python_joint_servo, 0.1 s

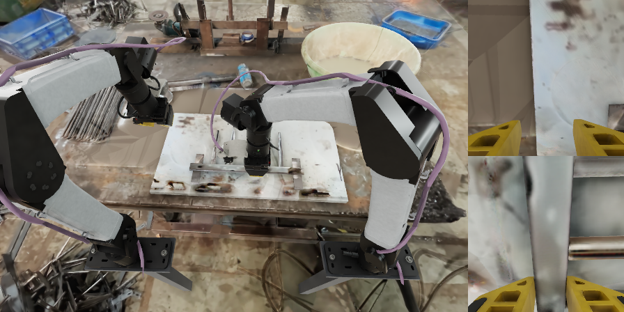R joints 49 111 78 -58 0 -39, 232 -27 39, -1 0 -100, 100 -4 -1, 22. L joints -8 88 71 -58 -2 -5, 320 249 132, 25 -1 -97, -4 -100 0, 37. Camera -124 8 607, 57 4 -82, 3 -100 -3
right.servo_j([0.847, 1.945, 1.366, -1.004, -0.009, -0.683])
right.gripper.move(0.022)
left.servo_j([-0.140, 1.536, 1.234, -1.012, -0.026, -0.094])
left.gripper.move(0.037)

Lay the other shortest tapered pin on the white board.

right.servo_j([0.850, 1.937, 1.362, -0.993, 0.003, -0.677])
right.gripper.move(0.000)
